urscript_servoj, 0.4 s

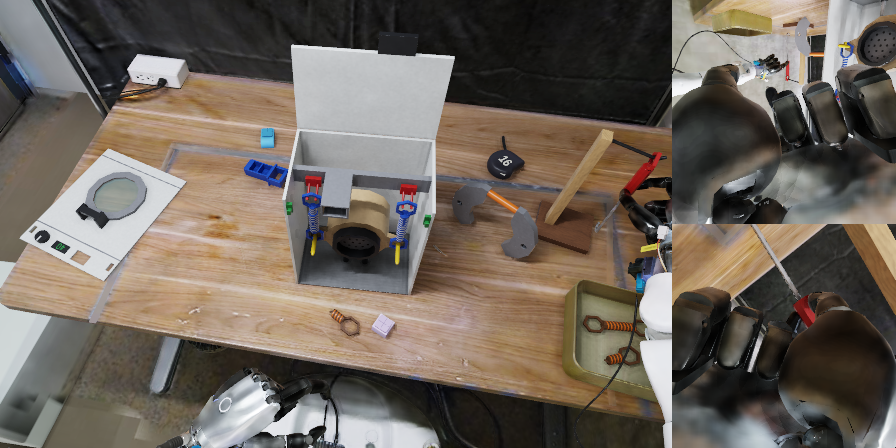R joints -62 -39 7 -91 5 -8 -17, 647 -484 177, 85 44 -27, -46 89 -2, 16, tips 7 -145 240, 6 -168 240, 13 -140 144, 30 -147 140, 45 -146 123. L joints 119 48 6 -128 61 -23 44, 178 29 172, 25 -85 -46, 87 -2 50, 35, tips -42 136 239, -41 180 239, -17 145 148, 0 152 138, 18 158 127. Camera 38 -11 887, 54 7 -84, 14 -99 0
servoj([-1.0742, -0.6793, 0.1262, -1.5831, 0.0809, -0.1364, -0.3001]) # right
rq_move(213) # right
set_thumb([0.007, -0.145, 0.240]) # right
set_index([0.006, -0.168, 0.240]) # right
set_middle([0.013, -0.140, 0.144]) # right
set_ring([0.030, -0.147, 0.140]) # right
set_little([0.045, -0.146, 0.123]) # right
servoj([2.0776, 0.8300, 0.1084, -2.2380, 1.0655, -0.3954, 0.7658]) # left
rq_move(160) # left
set_thumb([-0.042, 0.136, 0.239]) # left
set_index([-0.041, 0.180, 0.239]) # left
set_middle([-0.017, 0.145, 0.148]) # left
set_ring([0.000, 0.152, 0.138]) # left
set_little([0.018, 0.158, 0.127]) # left

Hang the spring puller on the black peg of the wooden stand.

servoj([-1.0736, -0.6766, 0.1267, -1.5829, 0.0827, -0.1358, -0.2993]) # right
rq_move(148) # right
set_thumb([0.002, -0.134, 0.244]) # right
set_index([0.003, -0.180, 0.244]) # right
rq_move(152) # left
